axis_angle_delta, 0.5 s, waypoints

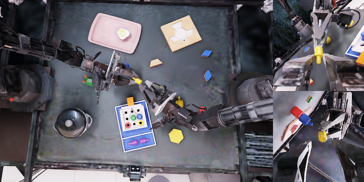R 13 -22 112, 56 80 -21, -42 49 76, 40. L 34 15 105, -27 -94 -21, -72 34 -60, 16. Camera -104 4 708, 15 1 -99, 4 -100 0

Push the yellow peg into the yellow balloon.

right position: 0.5 1.0 -0.2; rotation: -0.75 -0.65 0.12 0.4; gripper: 4.1
left position: 0.1 0.0 -0.1; rotation: -0.01 -0.24 0.97 0.2; gripper: 0.1
